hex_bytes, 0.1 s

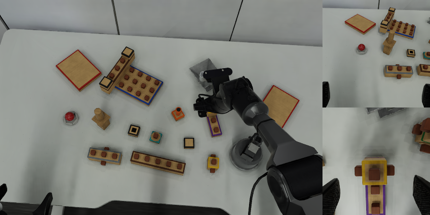R 160 868 382, -5 97 24, 98 1 18, 80. L -291 699 102, 19 52 83, 98 -6 -19, 100. Camera 943, 0 92 40, 100 0 0

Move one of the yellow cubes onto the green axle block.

8007FA85880080080033A800800800800800800000
